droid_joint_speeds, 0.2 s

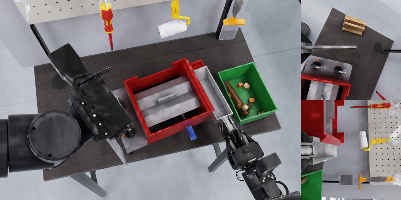R joints 21 -21 21 -70 -16 -48 -7, 357 -239 117, 99 15 0, 15 -99 0, 17. L joints -103 38 -118 -132 164 -30 75, 382 98 325, 28 13 -95, 40 -92 0, 5. Camera 142 44 953, 38 -10 -92, -25 -97 0

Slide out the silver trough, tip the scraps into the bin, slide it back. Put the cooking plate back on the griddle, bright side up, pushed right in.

[-0.05, 0.02, 0.00, 0.04, 0.00, 0.01, 0.02, 1.00, 0.00, 0.00, 0.00, 0.00, 0.00, 0.00, 0.00, 1.00]
